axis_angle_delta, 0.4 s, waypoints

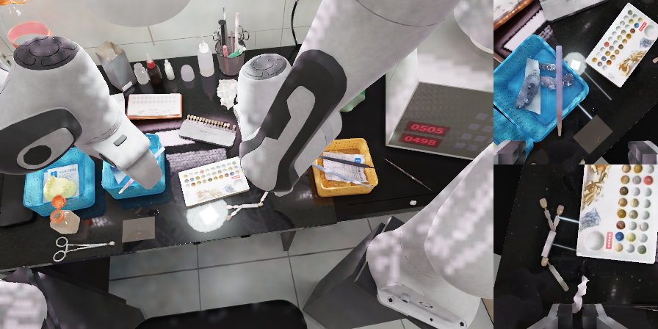R 234 -144 75, -9 -3 -100, 96 26 -10, 7. L 229 135 164, -1 0 -100, -70 -72 1, 77. Camera -110 -60 728, 48 -6 -88, -14 -99 -1

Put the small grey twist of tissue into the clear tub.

right position: 2.6 -2.7 0.6; rotation: 0.00 -0.08 -1.00 26.3; gripper: 0.1
left position: 0.0 0.0 0.0; rotation: 0.93 0.36 -0.11 0.1; gripper: 7.8
